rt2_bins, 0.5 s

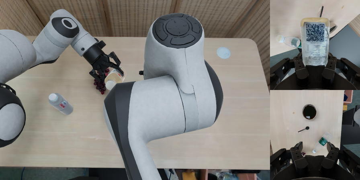R 382 -131 355, 5 -3 -100, -100 2 -5, 68. L 513 23 179, -59 -67 -44, 46 -73 50, 57. Camera 194 -69 894, 35 1 -94, 3 -100 0

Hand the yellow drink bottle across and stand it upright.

0 167 215 145 131 129 113 51 129 158 142 125 191 187 202
